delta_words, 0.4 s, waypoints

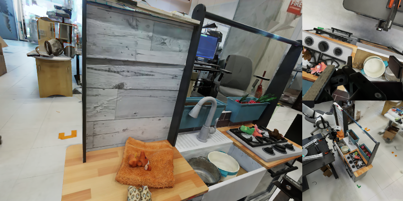R 545 52 397, 14 99 -2, -76 9 -65, 67. Camera 497, 6 37 93, 99 -16 0

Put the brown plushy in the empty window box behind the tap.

R right 87 down 108 away 124 tipnear 1 ccw 15 tipleft 4 open 1
